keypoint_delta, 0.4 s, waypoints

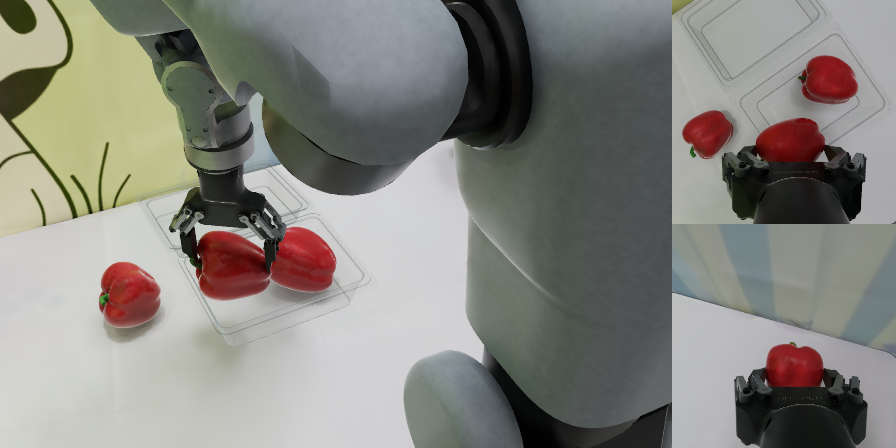R 221 677 1129, -37 83 41, 73 -1 68, 74. L -128 649 725, 0 100 8, 99 1 -13, 89. Camera 761, 0 63 78, 100 0 0

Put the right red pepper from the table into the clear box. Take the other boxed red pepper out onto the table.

R472438471519498497441499458 L422439452454502492534500482
